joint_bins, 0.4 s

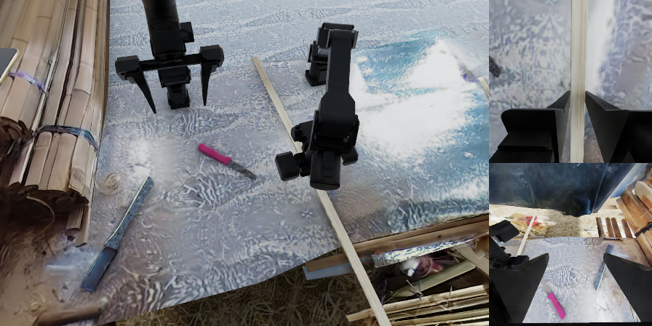R joints 1 70 74 -45 1 0, 349 -227 289, 76 0 -65, 1 -100 1, 86. L joints -23 141 122 -86 4 156, 377 60 32, -27 5 -96, -2 100 5, 18. Camera 824 -221 690, -61 15 -78, 24 97 0

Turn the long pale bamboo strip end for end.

128 128 128 128 128 128 255 128 129 126 131 128 128 0
